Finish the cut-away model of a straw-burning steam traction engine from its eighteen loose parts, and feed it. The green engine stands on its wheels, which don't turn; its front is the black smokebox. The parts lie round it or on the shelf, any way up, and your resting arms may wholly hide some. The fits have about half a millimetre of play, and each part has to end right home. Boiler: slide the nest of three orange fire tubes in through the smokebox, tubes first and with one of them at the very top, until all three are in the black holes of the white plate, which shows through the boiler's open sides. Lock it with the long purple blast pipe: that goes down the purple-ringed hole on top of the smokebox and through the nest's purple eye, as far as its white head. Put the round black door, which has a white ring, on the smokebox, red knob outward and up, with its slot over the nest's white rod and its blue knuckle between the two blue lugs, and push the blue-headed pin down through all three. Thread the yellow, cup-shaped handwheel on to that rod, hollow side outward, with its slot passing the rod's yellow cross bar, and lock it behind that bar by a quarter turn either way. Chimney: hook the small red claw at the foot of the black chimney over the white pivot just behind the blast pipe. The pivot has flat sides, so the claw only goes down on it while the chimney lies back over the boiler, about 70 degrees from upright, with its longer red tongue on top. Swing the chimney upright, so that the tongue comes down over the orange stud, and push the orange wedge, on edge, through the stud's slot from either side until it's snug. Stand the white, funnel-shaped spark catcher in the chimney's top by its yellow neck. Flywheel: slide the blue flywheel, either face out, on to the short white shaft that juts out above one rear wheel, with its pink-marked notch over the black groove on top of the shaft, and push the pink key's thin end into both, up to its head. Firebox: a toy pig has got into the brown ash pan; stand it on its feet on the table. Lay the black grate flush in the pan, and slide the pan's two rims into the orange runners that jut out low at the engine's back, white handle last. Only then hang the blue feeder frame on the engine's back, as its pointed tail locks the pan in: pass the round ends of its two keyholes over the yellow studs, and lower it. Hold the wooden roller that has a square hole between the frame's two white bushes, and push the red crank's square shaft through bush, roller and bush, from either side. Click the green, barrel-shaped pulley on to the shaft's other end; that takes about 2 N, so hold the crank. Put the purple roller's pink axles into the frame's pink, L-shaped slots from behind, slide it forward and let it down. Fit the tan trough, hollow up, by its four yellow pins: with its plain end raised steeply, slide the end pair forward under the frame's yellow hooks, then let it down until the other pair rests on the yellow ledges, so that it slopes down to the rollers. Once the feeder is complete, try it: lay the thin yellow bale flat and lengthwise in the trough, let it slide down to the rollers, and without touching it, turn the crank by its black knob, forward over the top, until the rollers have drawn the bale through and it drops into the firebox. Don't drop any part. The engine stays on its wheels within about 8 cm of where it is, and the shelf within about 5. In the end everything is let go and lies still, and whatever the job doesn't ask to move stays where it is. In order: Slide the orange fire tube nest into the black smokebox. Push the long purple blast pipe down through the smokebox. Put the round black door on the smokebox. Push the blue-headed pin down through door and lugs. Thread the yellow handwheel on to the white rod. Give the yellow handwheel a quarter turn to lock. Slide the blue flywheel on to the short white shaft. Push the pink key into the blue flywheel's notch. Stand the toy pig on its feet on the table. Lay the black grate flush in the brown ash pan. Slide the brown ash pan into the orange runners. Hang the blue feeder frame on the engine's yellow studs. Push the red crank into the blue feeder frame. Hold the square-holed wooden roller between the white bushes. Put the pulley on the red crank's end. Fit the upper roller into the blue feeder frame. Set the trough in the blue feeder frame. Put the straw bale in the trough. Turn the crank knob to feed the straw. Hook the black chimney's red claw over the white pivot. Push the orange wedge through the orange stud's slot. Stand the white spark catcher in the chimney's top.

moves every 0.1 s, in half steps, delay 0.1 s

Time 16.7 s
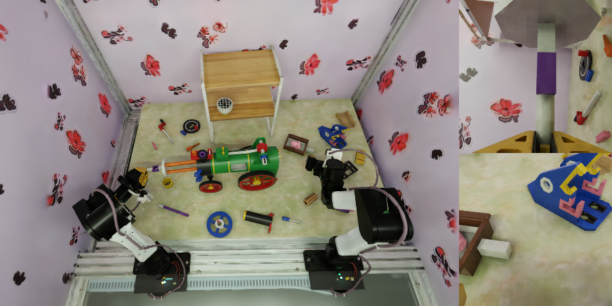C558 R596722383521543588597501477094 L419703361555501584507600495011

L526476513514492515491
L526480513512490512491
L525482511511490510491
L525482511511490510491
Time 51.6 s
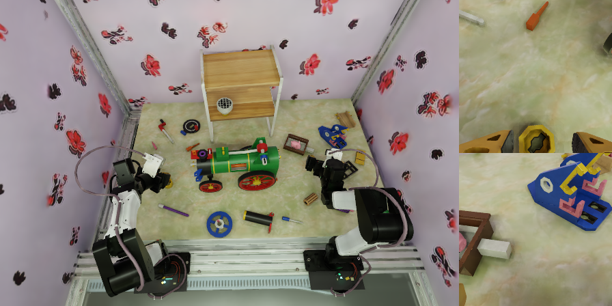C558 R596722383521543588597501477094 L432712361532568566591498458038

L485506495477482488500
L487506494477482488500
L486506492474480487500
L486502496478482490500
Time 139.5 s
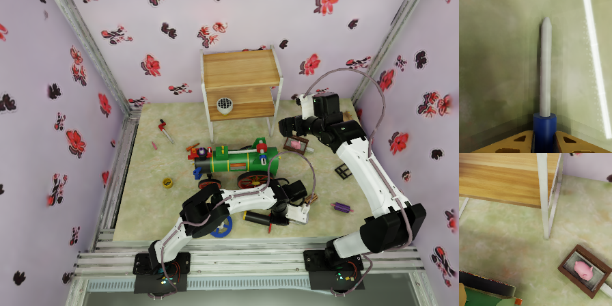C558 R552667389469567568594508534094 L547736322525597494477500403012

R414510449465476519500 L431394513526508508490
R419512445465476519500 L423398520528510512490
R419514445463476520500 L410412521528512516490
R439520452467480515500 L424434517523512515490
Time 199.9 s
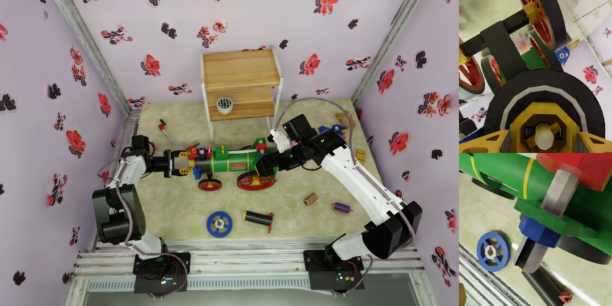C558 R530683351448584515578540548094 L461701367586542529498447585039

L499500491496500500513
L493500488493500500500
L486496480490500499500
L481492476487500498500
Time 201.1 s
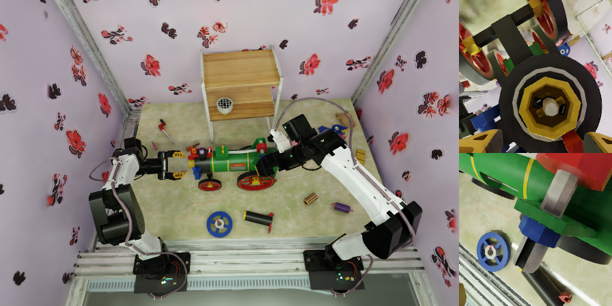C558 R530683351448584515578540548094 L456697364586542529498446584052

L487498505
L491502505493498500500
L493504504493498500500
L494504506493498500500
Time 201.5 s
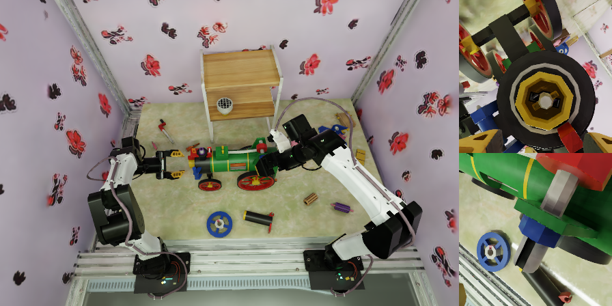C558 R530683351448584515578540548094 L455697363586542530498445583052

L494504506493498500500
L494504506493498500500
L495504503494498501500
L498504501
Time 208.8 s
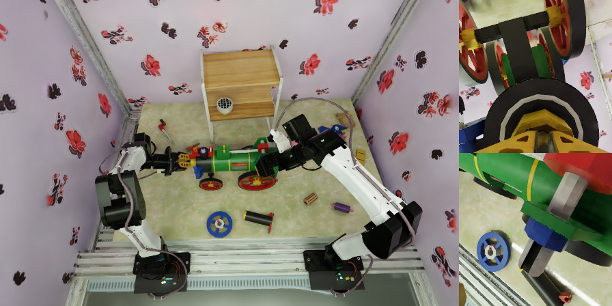C558 R530683351448584515578540548094 L461703368589540522493465593009

L516492495556508500500
L518490494543508498500
L517490493528508497500
L518490492519508496500
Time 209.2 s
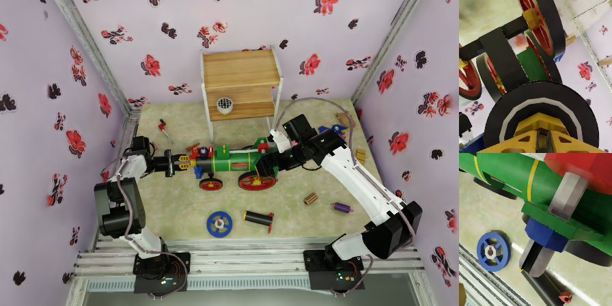C558 R530683351448584515578540548094 L461703369588537529494448585007

L517488490514508496505
L519490489511508496500
L519490489511508496500
L519488489511508496500
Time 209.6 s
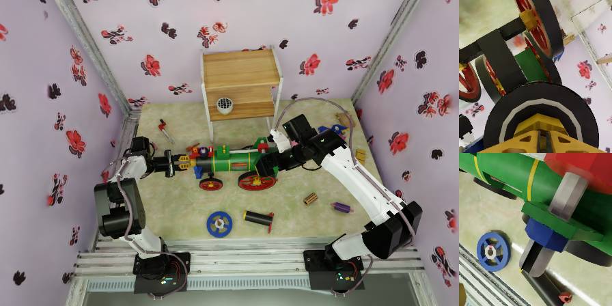C558 R530683351448584515578540548094 L461703369588537530494447585004

L518488487510508497505
L516486488510508497500
L516486488509508495505
L516484488509508495500
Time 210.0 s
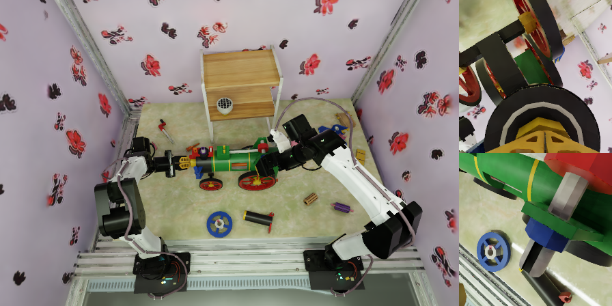C558 R530683351448584515578540548094 L461703369588537530494446584000

L516484488507508496500
L506494494503504498540
L497502502497500499540
L498504501497500499537
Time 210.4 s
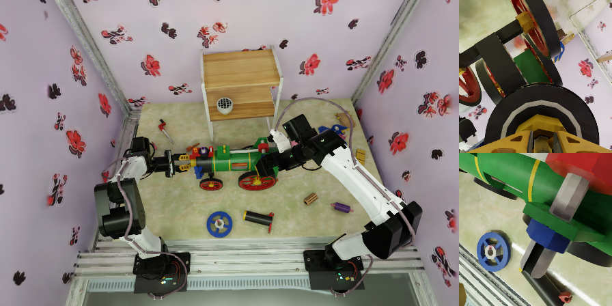C558 R530683351448584515578540548094 L461703369588536530495444583039

L498506501496500500513
L496504493493500500507
L487504487490500499500
L477500481487498498500
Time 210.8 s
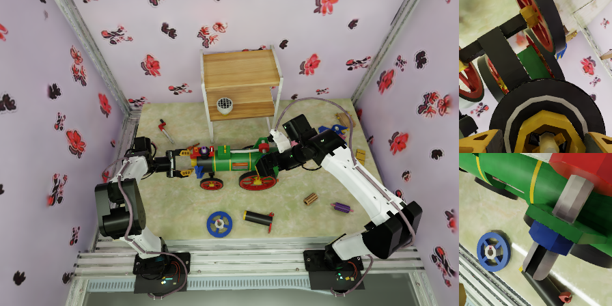C558 R530683351448584515578540548094 L462703368589536527496446584052

L470496481487498498500
L473498481487498498500
L470500488490496499500
L467502496494496501500
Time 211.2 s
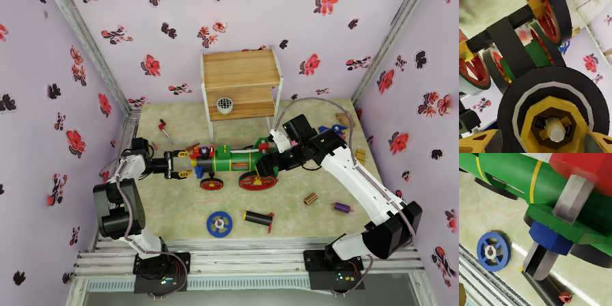C558 R530683351448584515578540548094 L460701365590536526497446584053

L466502501495496503500
L465500507498496504500
L464498510499494503500
L466500509499494503500
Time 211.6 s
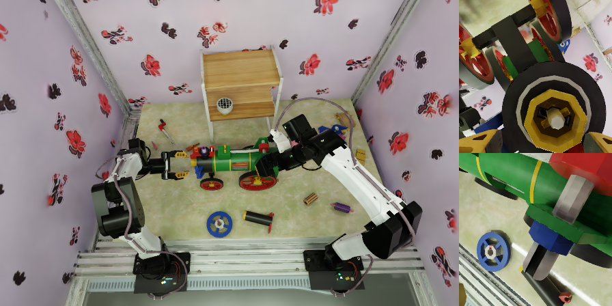C558 R530683351448584515578540548094 L458700365589536526497446584053

L464500510499494503500
L470502508
L475504508
L481504507
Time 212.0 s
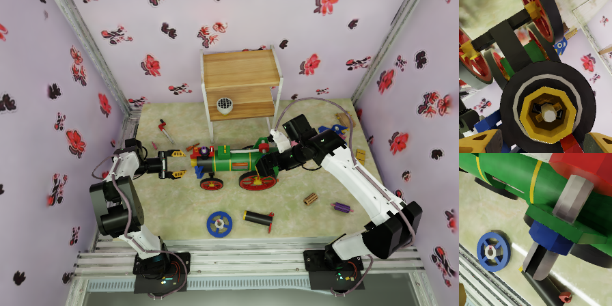C558 R530683351448584515578540548094 L456700365589536528497445583053

L481504507
L479504508
L480504509
L483506507
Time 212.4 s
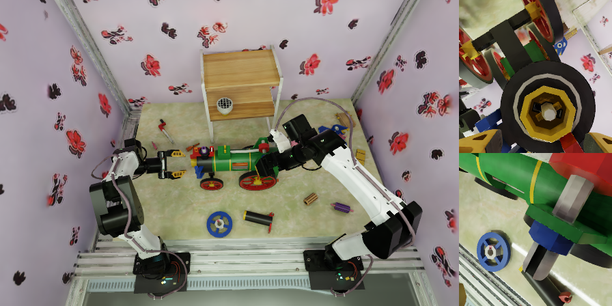C558 R530683351448584515578540548094 L454700366589536528496445583053

L492506502
L497504499
L497504499
L497504499
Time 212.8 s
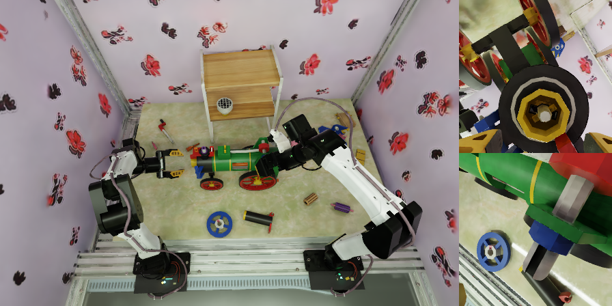C558 R530683351448584515578540548094 L454700366589536529495446584053

L497504499
hold
hold
hold
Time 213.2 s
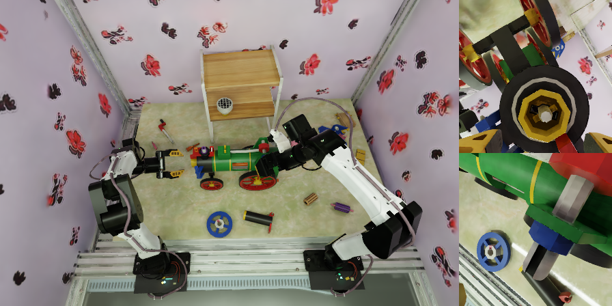C558 R530683351448584515578540548094 L453700366589537529495446584053

hold
hold
hold
L505500492486502499508
L511502484472502496508
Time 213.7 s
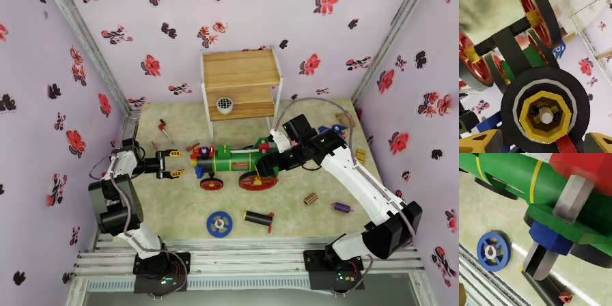C558 R530683351448584515578540548094 L453700366588537528495447585056

L514500485459502494505
L518498487452502493500
L520494491448502494500
L523494489443504494500
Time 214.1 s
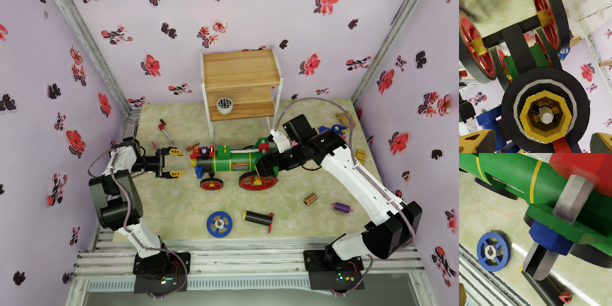C558 R530683351448584515578540548094 L453700367589540522495461592060

L524494486439502492500
L523494484438502493500
L520496486448502494500
L520496491458502495500
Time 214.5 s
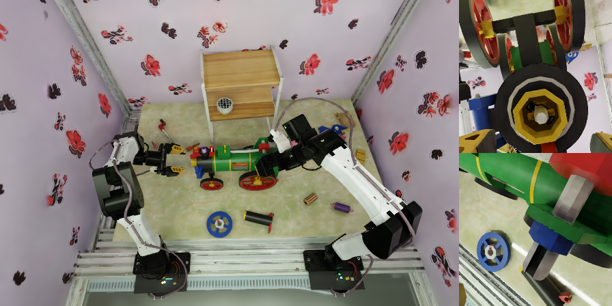C558 R530683351448584515578540548094 L455699368590541511496483598060

L518498494463502496500
L515500494470500497500
L513500490477500497500
L511500487480500498500
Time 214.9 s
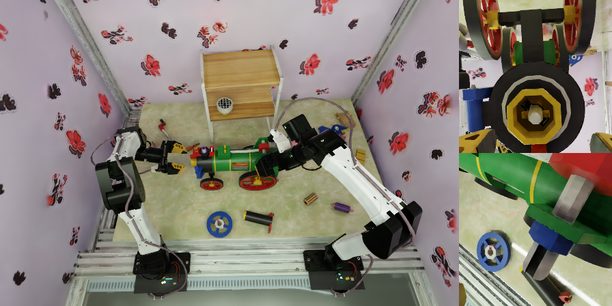C558 R530683351448584515578540548094 L456699369591541507496492600060

L511500487485500497500
L512500488485500497500
L510500489486500499500
L510500489487500498500
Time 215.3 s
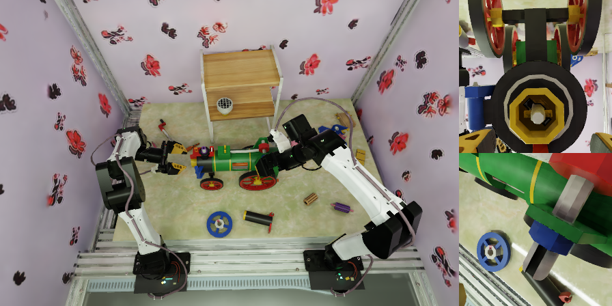C558 R530683351448584515578540548094 L457699368591541506496495600060

L507502491492500498500
L502502496
hold
hold
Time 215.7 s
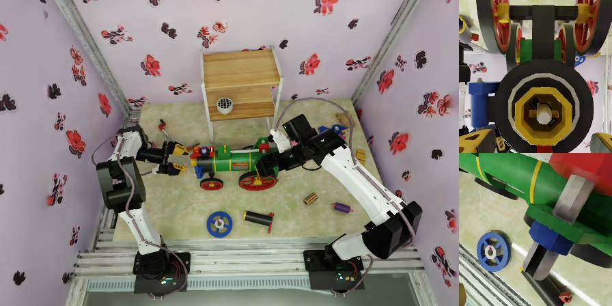C558 R530683351448584515578540548094 L457699367591541504496499600060

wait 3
L506502499
L512504500
L517504502500502500500
L519504505
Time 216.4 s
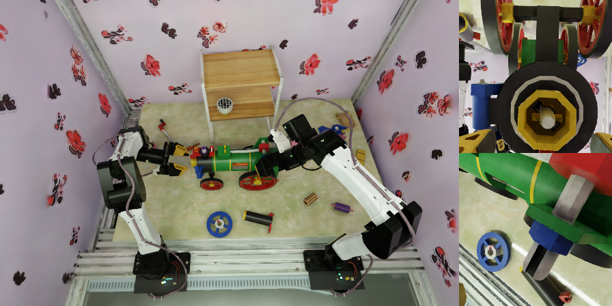C558 R530683351448584515578540548094 L459700366591541502497502600060

L512502509507502500500
L504502511509500499500
L504502511509498499500
L509504511509498499500
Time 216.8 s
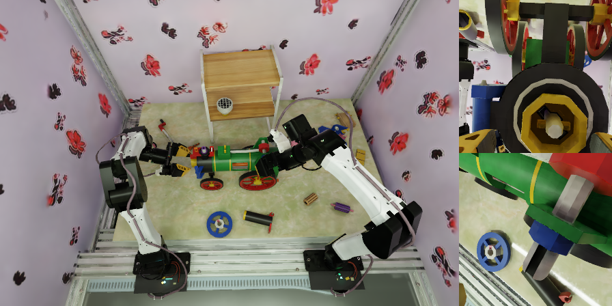C558 R530683351448584515578540548094 L461700366591541501498504600060

L510504513509498499500
L513504513512498500500
L514502515513498499500
L513500513513498499500
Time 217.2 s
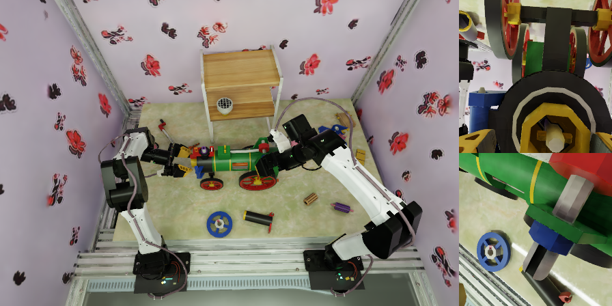C558 R530683351448584515578540548094 L462702366591541500498506600060

L513494513515498498500
L514492515515498498500
L511490514515498498500
L509486516518498499500
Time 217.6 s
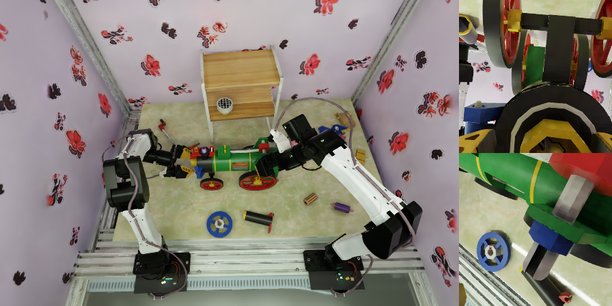C558 R530683351448584515578540548094 L464704366591542499498507600060

L504484514517498497500
L503482512517498497500
L503480512517498497500
L503480512517498497500
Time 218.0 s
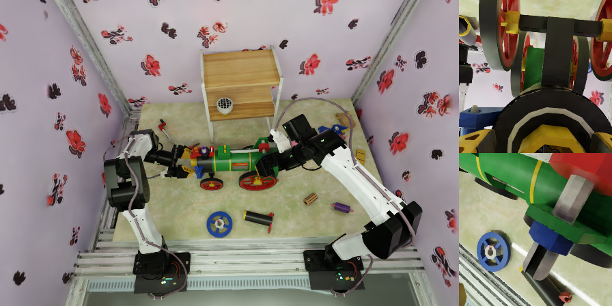C558 R530683351448584515578540548094 L465705366591542499498507600060

L502480511515498498500
L501482506513498499500
L502488503509498499500
L501496502
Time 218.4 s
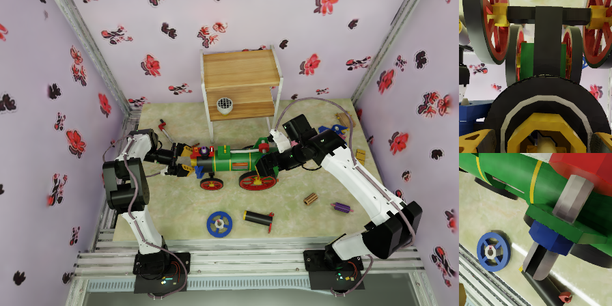C558 R530683351448584515578540548094 L465702368591541503497500600060

hold
hold
hold
hold
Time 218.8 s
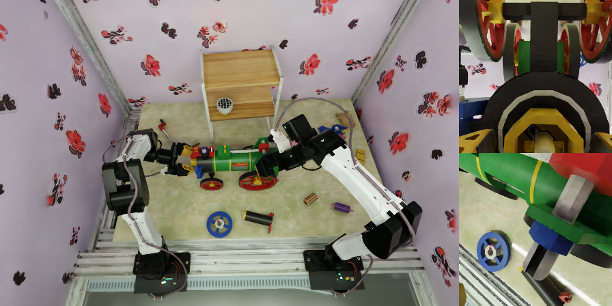C558 R530683351448584515578540548094 L465702368591541504497499600060

L500502500497500499495
L500502500497500499495
L500502500497502499490
L500502500497500499490
L500502500497500499490
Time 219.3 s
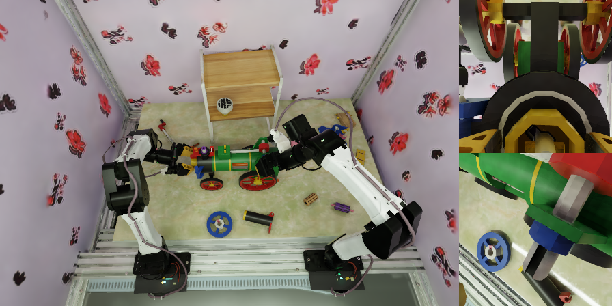C558 R530683351448584515578540548094 L465702368591541504497499600048

L500502500497500499490
L500502500497500499490
L500502500498500501490
L500502500498500501490
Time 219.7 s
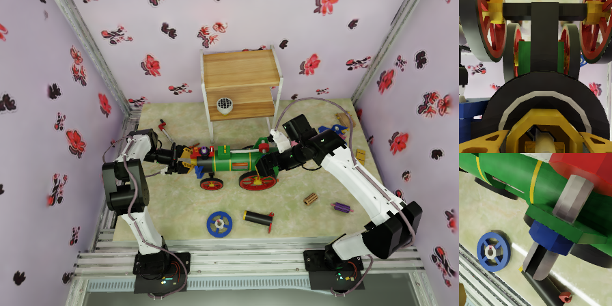C558 R530683351448584515578540548094 L465702368591541504497499600040

L500502500498500501495
L500502500498500501495
L500502500498500501495
L500502500498500501505
